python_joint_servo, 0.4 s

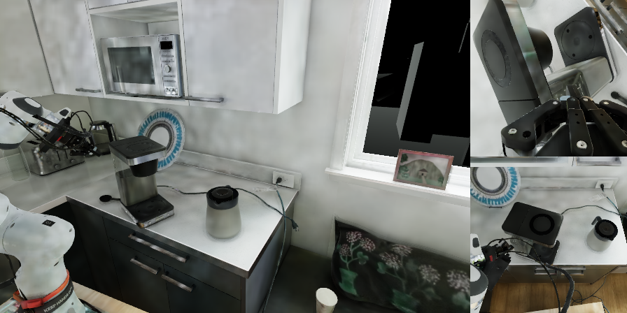R joints 8 -33 33 -137 -29 113 10, 396 186 327, 49 -49 -72, -42 59 -69, 0. Camera -283 -719 693, 86 36 -37, 38 -93 -1
arm.servo_j([0.143, -0.578, 0.580, -2.388, -0.512, 1.964, 0.175])
arm.gripper.move(0.000)

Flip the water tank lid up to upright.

arm.servo_j([0.200, -0.707, 0.576, -2.558, -0.744, 2.200, 0.080])
